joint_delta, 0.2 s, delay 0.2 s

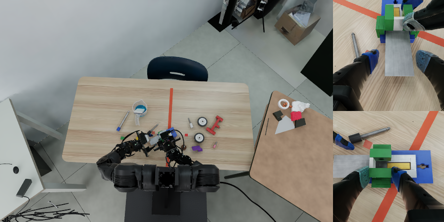R joints 4 14 -57 83 20 -28 -26, 249 28 64, 63 31 -71, 43 -90 -1, 30. L joints -17 -39 66 55 -17 -24 -32, 237 90 45, 38 -79 -49, -91 -42 -1, 54. Camera -41 -6 1324, 35 1 -94, 2 -100 -1

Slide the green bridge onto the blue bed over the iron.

R499498500498493487499470 L514458496548489502504501
